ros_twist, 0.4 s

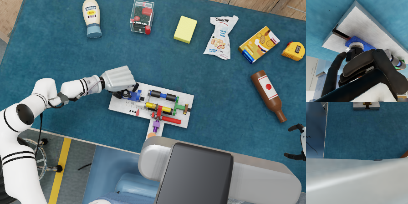R 333 -422 191, 4 57 -82, 100 -6 0, 71, tips -32 60 139, -35 144 137, -30 80 72, -46 83 67, -64 89 60. L 414 150 51, -45 -37 -81, 64 -77 0, 45, tips 35 71 136, 39 131 135, 32 81 71, 49 85 65, 65 90 57. Camera 194 1 1125, 19 4 -98, 20 -98 0

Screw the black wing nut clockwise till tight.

right_twist: {linear: {x: 0.000, y: 0.000, z: 0.000}, angular: {x: 0.00, y: 0.00, z: 0.00}}
right_gripper: {position: 0.075}
right_thumb: {thumb_x: 0.000, thumb_y: 0.000, thumb_z: 0.000}
right_index: {index_x: 0.000, index_y: 0.000, index_z: 0.000}
right_middle: {middle_x: 0.000, middle_y: 0.000, middle_z: 0.000}
right_ring: {ring_x: 0.000, ring_y: 0.000, ring_z: 0.000}
right_little: {little_x: 0.000, little_y: 0.000, little_z: 0.000}
left_twist: {linear: {x: 0.005, y: 0.002, z: 0.005}, angular: {x: 0.00, y: -0.02, z: 0.90}}
left_gripper: {position: 0.052}
left_thumb: {thumb_x: 0.000, thumb_y: 0.000, thumb_z: 0.000}
left_index: {index_x: 0.000, index_y: 0.000, index_z: 0.000}
left_middle: {middle_x: 0.000, middle_y: 0.000, middle_z: 0.000}
left_ring: {ring_x: 0.000, ring_y: 0.000, ring_z: 0.000}
left_little: {little_x: 0.000, little_y: 0.000, little_z: 0.000}
